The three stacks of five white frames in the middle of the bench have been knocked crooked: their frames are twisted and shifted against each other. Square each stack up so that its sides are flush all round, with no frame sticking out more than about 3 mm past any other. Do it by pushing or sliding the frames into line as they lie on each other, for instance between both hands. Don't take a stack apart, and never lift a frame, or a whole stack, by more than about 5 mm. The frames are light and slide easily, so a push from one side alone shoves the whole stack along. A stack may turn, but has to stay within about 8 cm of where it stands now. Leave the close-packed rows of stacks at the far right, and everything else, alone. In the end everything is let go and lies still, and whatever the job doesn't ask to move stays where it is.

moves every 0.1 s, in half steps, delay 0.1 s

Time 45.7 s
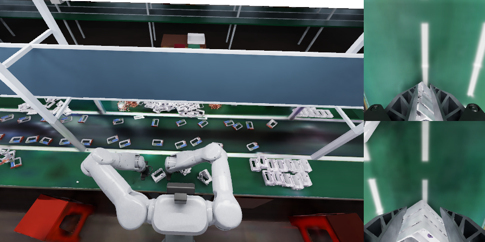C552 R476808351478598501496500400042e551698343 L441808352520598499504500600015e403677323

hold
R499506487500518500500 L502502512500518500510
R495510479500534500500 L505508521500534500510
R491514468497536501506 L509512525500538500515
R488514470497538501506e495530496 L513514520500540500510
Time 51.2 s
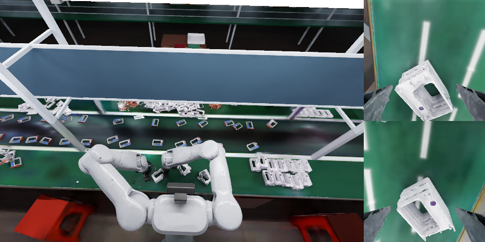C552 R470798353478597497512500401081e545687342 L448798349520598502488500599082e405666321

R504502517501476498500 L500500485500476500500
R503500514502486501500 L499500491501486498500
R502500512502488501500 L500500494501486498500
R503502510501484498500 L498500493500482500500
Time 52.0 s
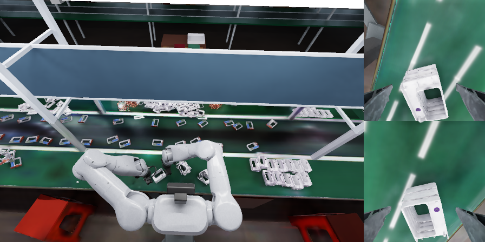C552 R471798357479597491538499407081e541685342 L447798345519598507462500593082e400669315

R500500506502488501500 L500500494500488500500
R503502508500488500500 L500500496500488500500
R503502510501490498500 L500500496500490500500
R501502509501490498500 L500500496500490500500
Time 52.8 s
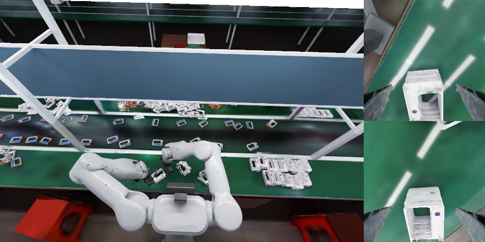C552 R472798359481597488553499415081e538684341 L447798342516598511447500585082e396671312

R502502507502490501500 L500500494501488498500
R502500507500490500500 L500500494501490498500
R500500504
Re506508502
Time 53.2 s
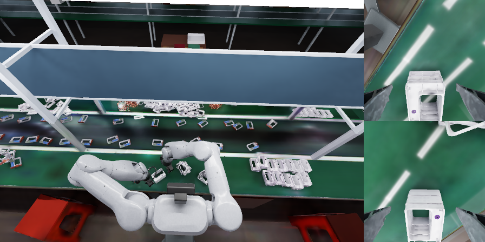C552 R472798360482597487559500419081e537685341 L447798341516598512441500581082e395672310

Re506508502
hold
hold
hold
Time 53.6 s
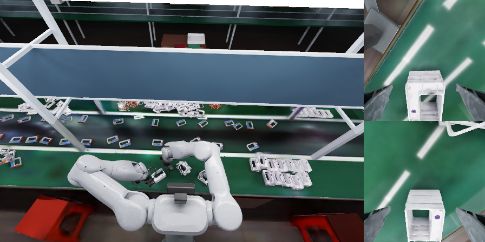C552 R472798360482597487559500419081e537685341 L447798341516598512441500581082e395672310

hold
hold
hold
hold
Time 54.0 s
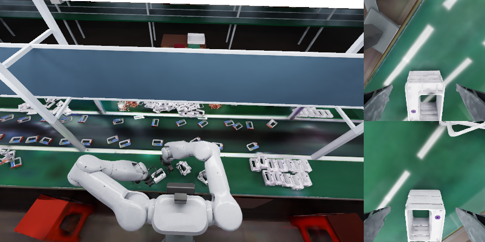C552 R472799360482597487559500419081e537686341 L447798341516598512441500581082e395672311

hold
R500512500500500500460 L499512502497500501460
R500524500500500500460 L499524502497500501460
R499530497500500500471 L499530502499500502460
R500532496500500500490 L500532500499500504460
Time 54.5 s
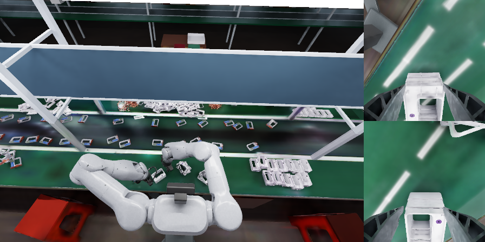C552 R472801360482597487559500419046e537688341 L447801342516598512441500580042e396674313

R498532495 L502532501497502503471
R498530495 L502532501497502501489
R497530497 L502530501
R499532497 L501530498497500501500
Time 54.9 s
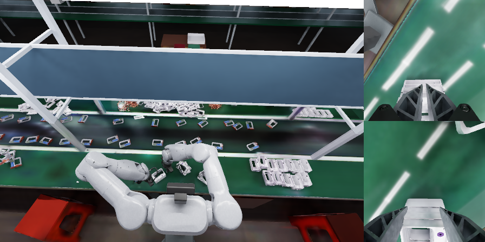C552 R472807360482598487559500419040e536692341 L447807342514598510441500581004e398678318

R500520496e506526500 L500520500
R498520495e506526500 L502520501
R495524496 L504526501
R497530497 L504532500
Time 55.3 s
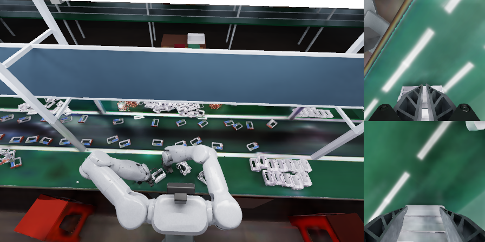C552 R472812360482598487559500419040e536697341 L447812343514599510441500580004e400681321

R498526495 L503526499
R491514490 L509514504
R482504486 L515504510
R487500490 L512502509
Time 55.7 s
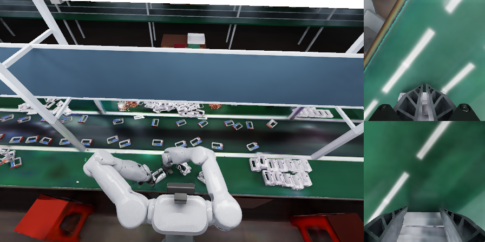C552 R471816359482598487559500419040e534701341 L448815343514599509440501580004e402684323

R493500495e504508500 L504502501
R495500496 L492502493500500500513
R492500493 L484500485500500500513
R504500501499500502510 L482500486500500500525
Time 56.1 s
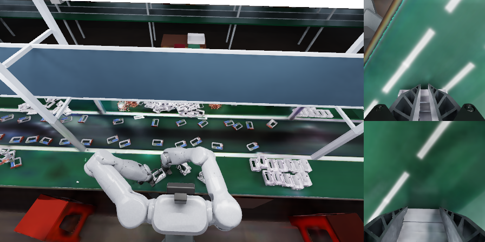C552 R469816358482598487559500419040e534701340 L447816343513599510441500581013e402684323

R515498510499500502510 L487498490500500500519
R517486511500500500521 L494486493500500500540
R510474506501500498516 L499476497500500500537
R502468505500500500508 L502470501501500498522
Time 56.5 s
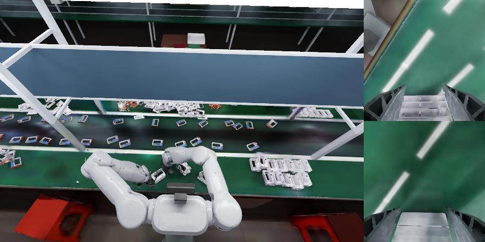C552 R471815359482597487559500419059e536700341 L445814341513599510441500580057e400682321

R500474504 L500476500501500498505
R501474503500500500518 L500476500501500498513
R501470498500500500518 L500472500501500498513
R500468500500498500510e514482503 L502470501501502498507
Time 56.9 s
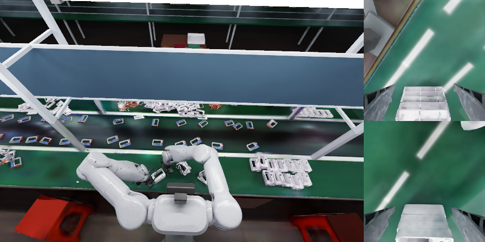C552 R472809359482597486559500419076e538696342 L445809341514599510440500580079e398678317

R499468502e514484503 L502470501
R497468501 L501470503503500499500
R497468501 L501470503
R497468501 L500470500501500496500
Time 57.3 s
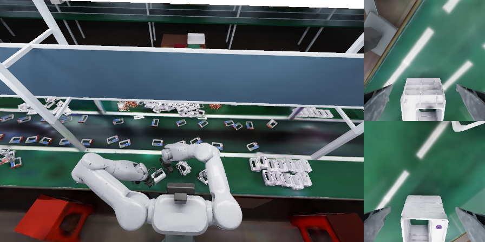C552 R471803359482597486559499420081e540693342 L445803341514598511441500581082e396674314

R500470500 L500472500
R500482500 L499484502
R500494500 L502496501
hold
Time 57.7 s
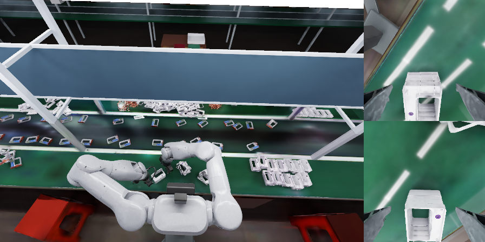C552 R471799359482597486559500420081e541690342 L445798341516598512441500581082e395671310

hold
R518498514e513496501
R567498548504496501500e548492504
R633500583506494502500e588488505
R686500591502494501500e617486499
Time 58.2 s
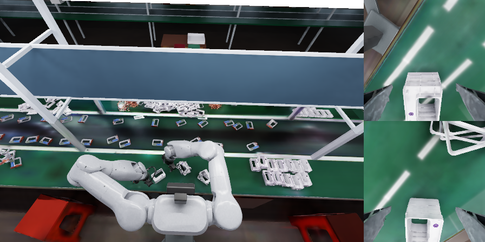C552 R480799365481597487562501422081e547689342 L445798341516598511441500581082e395671310

R708498573501492498500e623488488
R690498547499494497500e606490482
R627498522497498497500e570494485
R555500509e529500492
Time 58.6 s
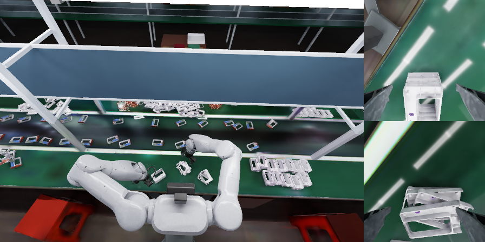C552 R516799377483597485568500427081e567687341 L445799341516598511441500581082e395671310

R509500504
hold
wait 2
L501498509502500501500e503500503
L505498530505498504500e513498520
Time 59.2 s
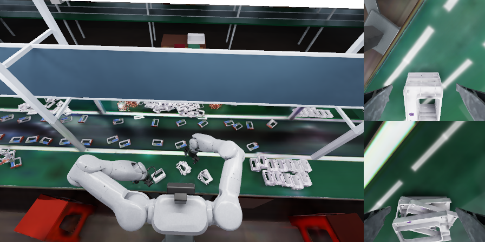C552 R520799378484598485568500426081e570687340 L445798341516598511441500581082e396671311

L515496555507494509500e532498545
L536496572509494510500e548502564
L566498578510496508500e562510576
L601502570507498505500e575522583
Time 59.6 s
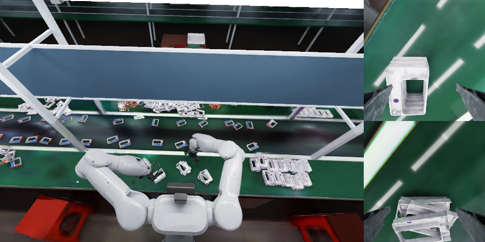C552 R521799378484598485568500426081e570687340 L451798353510598517437493577082e403672320

L633506550504498501500e584534582
L654508524500498496500e585544574
L659508496495498491500e582548560
L646504478491498490500e572548546
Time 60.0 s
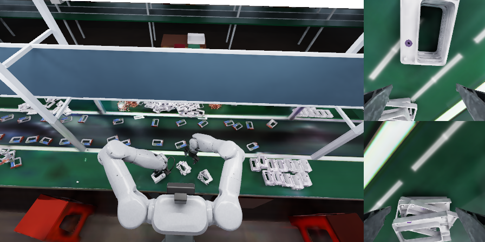C552 R520799378484598485568500426081e570687340 L477798361510598519434493574082e418678335

L619502472490498492500e558540532
L575500480493500495500e536526518
L529500492e514512508
hold
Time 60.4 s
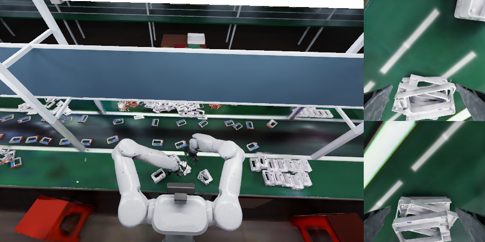C552 R520799378484598485568500426081e570687340 L498799357515598513433501574082e428685341

hold
hold
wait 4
R501512498500500500468 L499512502500500500468
R500522496500502500468 L497524501500502500468
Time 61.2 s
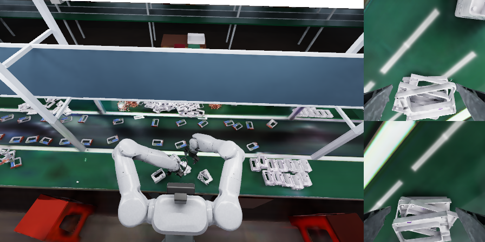C552 R520799378484598485568500426075e570687340 L498799357515598513433500574076e429686341

R500530494500504500481 L498530499500502500481
R502532494 L496532499
R502532494 L496532499500502500500
R500530494498502499500 L496530499498504499500
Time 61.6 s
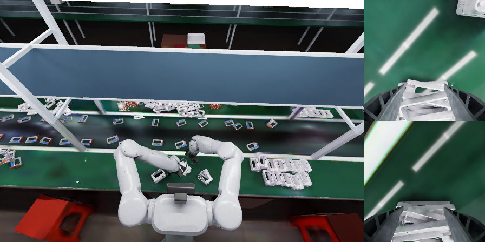C552 R520805377483598486566501425050e569690340 L497804358515598514433500575051e430689342

R500530494 L498530499
R502530494500504500500 L497530501499502502500
R500530494500504500495 L501530498
R498530493498502499495 L504530500
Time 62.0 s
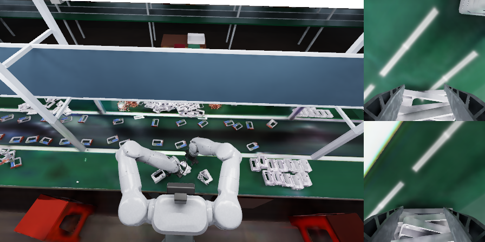C552 R520810376482597486565501424050e568694341 L497810358515598513435500576051e431693342

R497530492 L504530501
R497526492 L504526501
R492516488 L512514509501502498500
R484506485497500501500 L520504514
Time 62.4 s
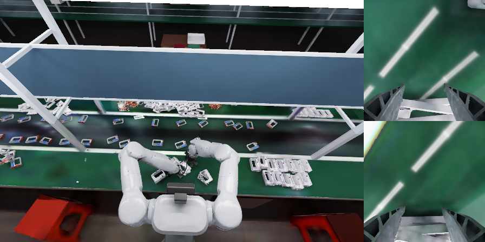C552 R519815375483597486564500423046e567698341 L498815359515598513435500576051e434696343

R479500481 L523500518501500496500
R478500479497500503500 L526500517
R484500485 L517500511501500496500
R494500493 L509498504
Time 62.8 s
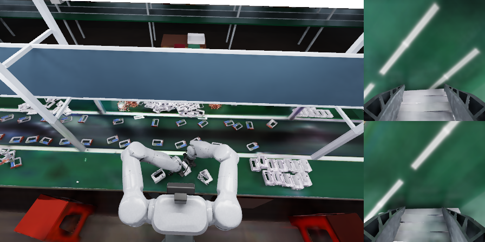C552 R516816373482597485564500423046e566698341 L501816362516598514435500576051e436697344

R496500494 L506498502
R508500497500510500492 L494498498500510500495
R519498501501520498492 L483496493499520502495
R528496505501522496495 L472496493499522504500
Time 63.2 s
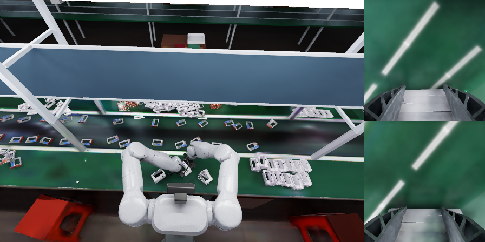C552 R516816372481597486560500420041e567698341 L501816362518598513440500580047e436697344

R522496509503516497500 L476496495499516504500
R522496500500524500491 L476496501499524502500
R524496492500536500491 L476496508500534500500
R529494488500538500487 L470496516500536500500
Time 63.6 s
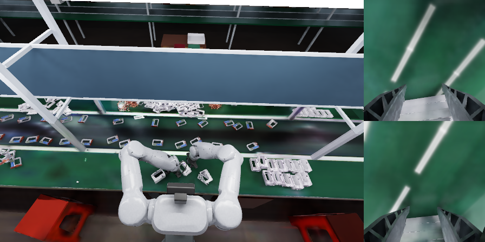C552 R521816373481598490545500411032e572697339 L497815361518598509456501590046e435693343

R526494484499538502491 L471496519500536500500
R524494484499538502487 L473496524502536501500
R521496478498538499491 L478496523501536503500
R518496475500538500489 L481496527501536503495
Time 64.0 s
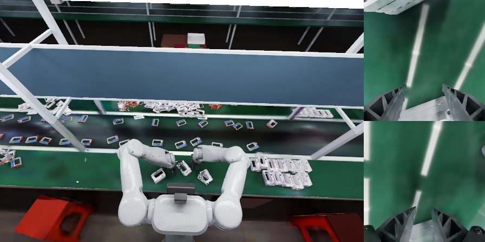C552 R526815370479598496519500402016e581697336 L492815364520598503482501598046e435689343

R514496471499538502493 L484498530502538501495
R511500466497538501500 L488498532502538501500
R507500466497538501500 L492498531502536501500
R501500464497538501500 L496498531502536501500
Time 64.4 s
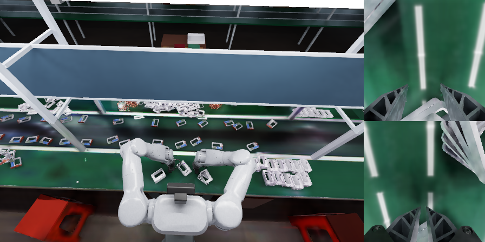C552 R528815365478598503490501400006e589698332 L490815369520598497510500599042e440687344

R499502465497538501500 L498500532501538503500
R494504465499538502500 L503500531501538503500
R492504465499538502500 L506502528500536500500
R494502472497520501500 L503502514500520500500
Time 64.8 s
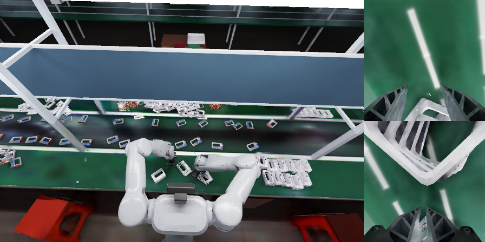C552 R528815360480597510462502408006e595703327 L490815375519598492538500593042e446688345

R491502475497520501500 L505504515499522502500
R487502478498534499500 L511504515499534502500
R488504476497520501500e499510497 L509502514502520501500
R485504479497520501500e495508502 L511504511500522500500
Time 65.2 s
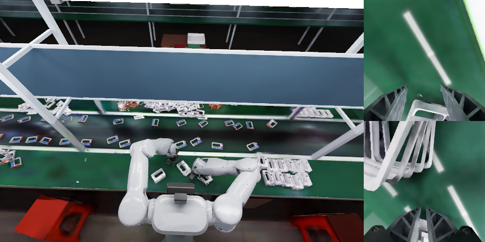C552 R526815356482598513445501416006e596708324 L492815378517598489554500584042e451691346

R482500484500532500500 L515504512500534500500
R469502479499534502500 L522504515500538500500
R470504477497536501500 L523504511499538502500
R473502492497520501500 L520504497501522503500
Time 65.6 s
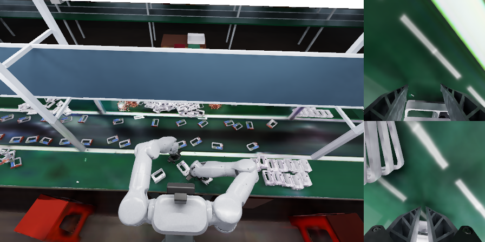C552 R523816354486598517427501432006e595711324 L496815381514598485573500569042e456694346

R478502502 L519502484
R486500514 L516500476501500503500
R487500512 L519498479
R486500514 L520496476502502501500
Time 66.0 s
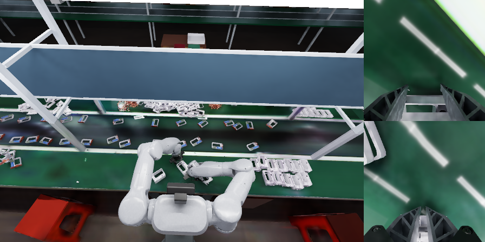C552 R519816355486598517423500436006e592714326 L499816378512598486576500565042e460694345

R490500509 L514496486
R495500502 L506496496
L503498497
R506498491 L507498492
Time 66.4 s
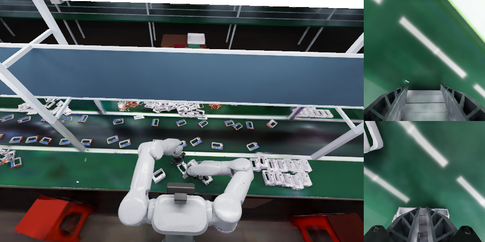C552 R518816356486598517423500436006e591714327 L501816376511598487576500565042e461692345

R513498484 L511498489
R516500482 L510498491
R514500486 L503498497
R517496490500488500500 L490492503498488499500
